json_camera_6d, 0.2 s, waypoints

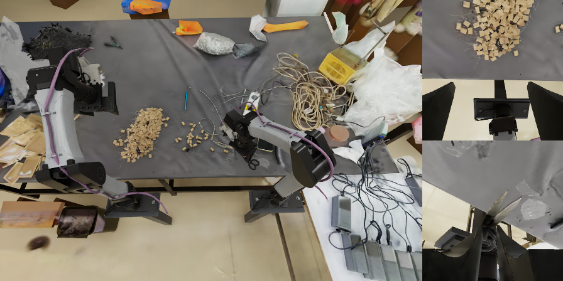R 159 79 878, 3 48 87, 76 -58 29, 16. L -389 -105 715, -1 3 100, 100 -4 1, 87. Camera 897, -1 -46 -89
{"right": {"position": [0.159, 0.079, 0.878], "rotation": [-0.653, -0.653, 0.385, 0.757, -0.584, 0.294], "gripper": 0.016}, "left": {"position": [-0.389, -0.105, 0.715], "rotation": [-0.042, -0.999, 0.026, 0.999, -0.042, 0.012], "gripper": 0.087}}

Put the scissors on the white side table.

{"right": {"position": [0.156, 0.070, 0.870], "rotation": [-0.653, -0.669, 0.355, 0.757, -0.584, 0.293], "gripper": 0.000}, "left": {"position": [-0.389, -0.105, 0.715], "rotation": [-0.042, -0.999, 0.026, 0.999, -0.042, 0.012], "gripper": 0.087}}
